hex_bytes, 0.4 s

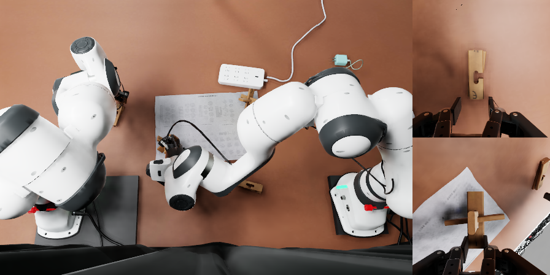R -107 1037 352, -14 66 74, -71 -59 39, 27. L -338 1045 511, 0 100 0, -97 0 24, 46. Camera 1102, 1 94 33, 100 -1 0

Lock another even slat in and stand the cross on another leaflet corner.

8017F97FE80D8097F07B77FB8068067F87FF8067B1
